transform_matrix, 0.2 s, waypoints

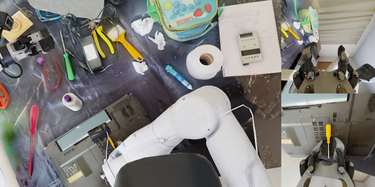R 217 100 51, 24 14 -96, 36 -93 -5, 29. L 564 227 324, 32 -95 -5, -6 -7 100, 66. Camera 193 15 1286, 17 -3 -99, -15 -99 0
right matrix: 0.901 0.360 0.244 0.217 0.334 -0.932 0.141 0.100 0.278 -0.045 -0.959 0.051; gripper: 0.029
left matrix: 0.945 -0.060 0.321 0.564 0.317 -0.071 -0.946 0.227 0.079 0.996 -0.048 0.324; gripper: 0.066

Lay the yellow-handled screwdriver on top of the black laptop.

right matrix: 0.901 0.361 0.243 0.217 0.336 -0.932 0.136 0.097 0.275 -0.041 -0.960 0.060; gripper: 0.030
left matrix: 0.945 -0.059 0.320 0.564 0.316 -0.072 -0.946 0.227 0.079 0.996 -0.049 0.324
